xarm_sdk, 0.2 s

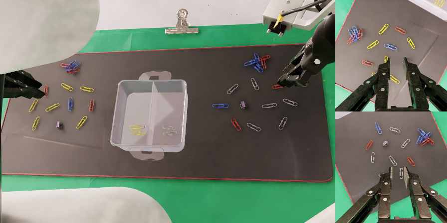R 421 -269 117, 13 38 -92, 90 -42 -5, 20. L 418 211 109, 10 -38 -92, -90 -43 8, 21. Camera 4 -205 865, 42 18 -89, 5 -98 -17
right.set_servo_cartesian([421.2, -269.3, 117.0, -177.0, -23.5, 63.7])
right.set_gripper_position(172)
left.set_servo_cartesian([417.8, 211.4, 108.9, 174.8, -22.8, -62.3])
left.set_gripper_position(179)

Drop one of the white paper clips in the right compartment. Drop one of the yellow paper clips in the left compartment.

right.set_servo_cartesian([422.6, -278.7, 91.3, -178.2, -15.9, 63.9])
right.set_gripper_position(174)
left.set_servo_cartesian([425.1, 218.4, 86.4, 176.7, -15.7, -61.5])
left.set_gripper_position(173)
